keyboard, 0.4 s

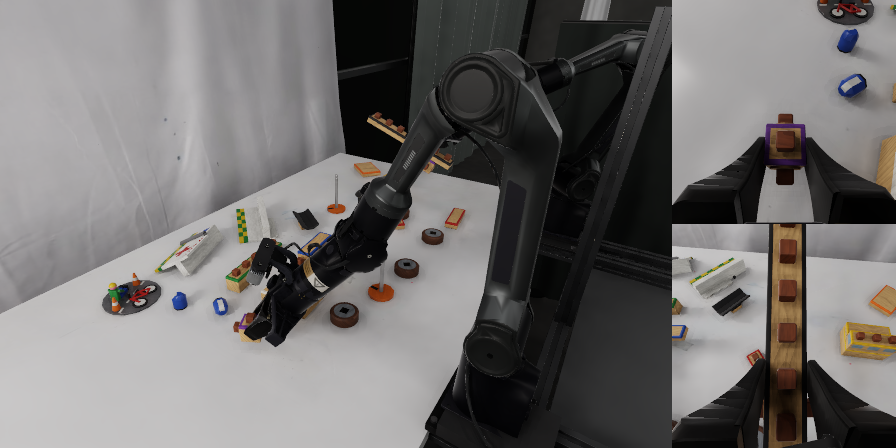R 204 280 921, -71 60 37, 48 2 88, 31. L -124 438 493, -70 71 8, 10 -1 100, 31. Camera 497, 0 47 88, 100 0 0

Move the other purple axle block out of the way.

R> x31 L> d1 f5 s1 x31
